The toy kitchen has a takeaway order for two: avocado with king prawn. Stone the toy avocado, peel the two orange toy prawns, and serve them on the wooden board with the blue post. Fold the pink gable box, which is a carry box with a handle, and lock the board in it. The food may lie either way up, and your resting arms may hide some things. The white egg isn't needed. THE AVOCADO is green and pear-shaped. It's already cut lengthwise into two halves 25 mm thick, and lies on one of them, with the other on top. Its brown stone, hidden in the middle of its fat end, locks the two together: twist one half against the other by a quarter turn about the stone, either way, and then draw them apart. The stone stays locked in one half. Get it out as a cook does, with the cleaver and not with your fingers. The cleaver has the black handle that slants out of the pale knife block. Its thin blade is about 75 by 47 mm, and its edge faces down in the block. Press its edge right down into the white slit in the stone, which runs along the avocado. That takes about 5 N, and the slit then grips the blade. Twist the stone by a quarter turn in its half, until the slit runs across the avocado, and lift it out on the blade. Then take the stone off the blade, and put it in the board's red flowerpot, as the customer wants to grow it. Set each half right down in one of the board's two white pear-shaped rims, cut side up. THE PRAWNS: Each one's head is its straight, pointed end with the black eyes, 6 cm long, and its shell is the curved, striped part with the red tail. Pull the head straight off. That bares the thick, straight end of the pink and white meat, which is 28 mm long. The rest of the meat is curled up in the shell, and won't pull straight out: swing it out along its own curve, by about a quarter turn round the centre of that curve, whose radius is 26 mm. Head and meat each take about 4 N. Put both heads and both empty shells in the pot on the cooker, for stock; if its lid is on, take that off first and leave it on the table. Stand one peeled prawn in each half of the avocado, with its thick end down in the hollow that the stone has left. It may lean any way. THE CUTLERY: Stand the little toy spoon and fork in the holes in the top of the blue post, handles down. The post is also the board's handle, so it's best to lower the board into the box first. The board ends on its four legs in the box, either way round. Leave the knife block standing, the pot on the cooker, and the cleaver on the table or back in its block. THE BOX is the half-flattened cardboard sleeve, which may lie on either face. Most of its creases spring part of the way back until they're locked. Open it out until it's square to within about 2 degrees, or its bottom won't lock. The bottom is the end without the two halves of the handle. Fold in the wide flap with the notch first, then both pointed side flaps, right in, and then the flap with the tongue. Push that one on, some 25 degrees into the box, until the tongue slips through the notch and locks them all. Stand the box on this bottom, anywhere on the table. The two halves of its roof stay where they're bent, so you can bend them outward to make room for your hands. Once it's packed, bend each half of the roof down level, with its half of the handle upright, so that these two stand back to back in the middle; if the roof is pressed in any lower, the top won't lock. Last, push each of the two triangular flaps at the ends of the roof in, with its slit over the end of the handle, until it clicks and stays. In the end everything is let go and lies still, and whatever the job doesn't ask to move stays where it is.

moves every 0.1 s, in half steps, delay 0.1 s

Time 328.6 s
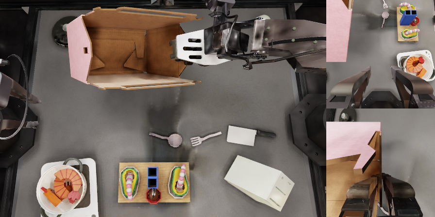C576 R506626314454585525411457485002 L440612277547588500500500600035

R474474477472526488498 L507502500
R475476475472528488498 L507502500
R475476475473528486498 L507502500
R474478477473526483498 L507500500
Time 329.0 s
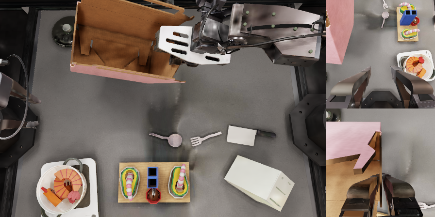C576 R504624311465592518407464506002 L440612277547588500500500600035

R475478475473526483498 L507502500
R476478478473526483498 L506502499
R479482480474526481498 L506502499
R480484483472524480498 L507502500
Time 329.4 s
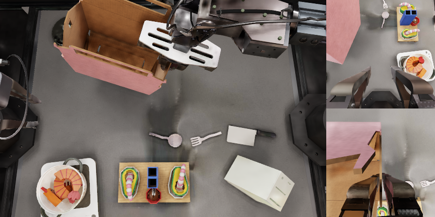C576 R500623306479598506406478526002 L440612277547588500500500600035

R481490481473524479498 L507502500
R480494483473526479498 L506502499
R487512487482518484498 L506502499
R493522493489510491498 L507502500
